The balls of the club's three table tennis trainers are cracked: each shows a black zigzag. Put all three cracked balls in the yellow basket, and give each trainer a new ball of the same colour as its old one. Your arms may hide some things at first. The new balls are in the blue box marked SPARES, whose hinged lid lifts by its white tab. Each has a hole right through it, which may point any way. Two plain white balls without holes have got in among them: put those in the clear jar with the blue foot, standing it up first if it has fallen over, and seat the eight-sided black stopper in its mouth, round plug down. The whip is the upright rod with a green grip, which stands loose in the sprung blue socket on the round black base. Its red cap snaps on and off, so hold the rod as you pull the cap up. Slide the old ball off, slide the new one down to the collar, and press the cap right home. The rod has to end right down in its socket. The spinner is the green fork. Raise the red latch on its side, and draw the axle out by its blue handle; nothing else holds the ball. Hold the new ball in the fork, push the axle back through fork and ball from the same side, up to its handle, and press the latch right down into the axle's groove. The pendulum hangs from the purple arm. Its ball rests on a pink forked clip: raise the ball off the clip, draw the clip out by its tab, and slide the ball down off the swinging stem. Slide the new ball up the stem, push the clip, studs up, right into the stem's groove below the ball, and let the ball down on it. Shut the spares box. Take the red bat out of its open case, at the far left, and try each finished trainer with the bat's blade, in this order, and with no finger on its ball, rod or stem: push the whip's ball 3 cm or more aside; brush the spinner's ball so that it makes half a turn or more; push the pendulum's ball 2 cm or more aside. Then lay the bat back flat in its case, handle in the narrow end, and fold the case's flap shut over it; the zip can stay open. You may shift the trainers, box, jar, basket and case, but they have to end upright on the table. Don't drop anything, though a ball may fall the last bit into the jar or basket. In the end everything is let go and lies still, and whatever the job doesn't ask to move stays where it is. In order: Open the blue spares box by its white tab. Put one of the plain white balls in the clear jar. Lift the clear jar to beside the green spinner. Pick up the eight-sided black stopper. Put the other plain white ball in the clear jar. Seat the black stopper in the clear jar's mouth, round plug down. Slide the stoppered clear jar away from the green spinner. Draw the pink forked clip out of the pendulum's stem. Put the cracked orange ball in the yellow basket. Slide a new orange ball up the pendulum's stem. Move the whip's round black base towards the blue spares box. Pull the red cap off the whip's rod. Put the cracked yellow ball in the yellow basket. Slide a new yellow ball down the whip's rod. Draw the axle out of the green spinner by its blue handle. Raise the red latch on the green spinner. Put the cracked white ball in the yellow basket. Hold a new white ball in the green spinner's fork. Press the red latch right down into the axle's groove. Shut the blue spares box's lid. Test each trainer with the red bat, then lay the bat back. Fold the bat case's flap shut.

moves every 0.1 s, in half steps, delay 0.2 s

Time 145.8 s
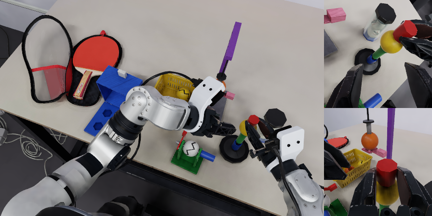C562 R552625315466514593594502534022e556620229 L538629314577561517551456426050e472622296

R501510497
R501510497
R501510497
R502510499
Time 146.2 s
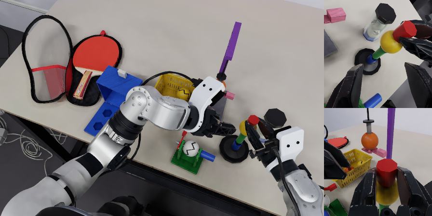C562 R552625315467514593594501534022e556621229 L538629314577561517551456426050e472622296

R502510499
R502510499
R502508499
R499508498
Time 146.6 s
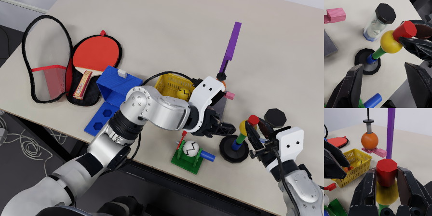C562 R552625315467514593594501534022e556621229 L538629314577561517551456426050e471623296

R499506498
R499506498
R499506498
R500506500
R500506500
R500506500
R500504500
R500504500
R500504500
R500504500
L481508506508500499494
R502502499 L461518516517500494494
L443524524527502492488
R503500501 L435524527534502489488
L444520521531502490488
